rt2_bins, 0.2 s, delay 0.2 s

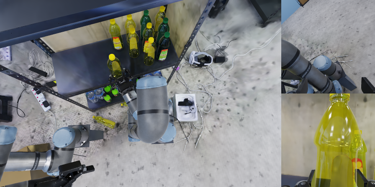R 376 -17 884, 89 44 9, 44 -90 1, 66. L -138 19 1138, 4 -77 -64, -83 33 -45, 87. Camera 3 -151 1677, 26 -1 -97, -4 -100 0

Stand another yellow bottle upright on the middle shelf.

0 143 134 126 129 128 129 177 128 128 128 128 128 128 1
